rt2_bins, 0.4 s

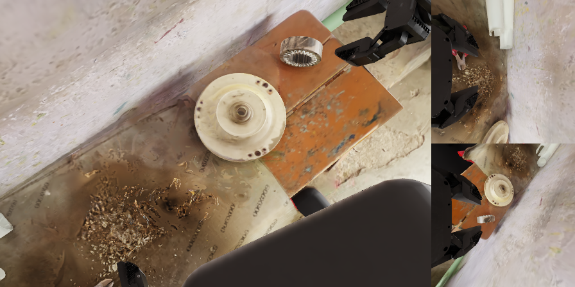R 312 -395 192, 47 32 -82, 59 -81 2, 62. L 256 233 105, 79 -11 -61, -14 -99 0, 82. Camera 167 23 883, 18 -14 -97, -62 -78 0

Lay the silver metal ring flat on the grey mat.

0 139 117 111 119 143 146 62 128 128 128 128 128 128 0
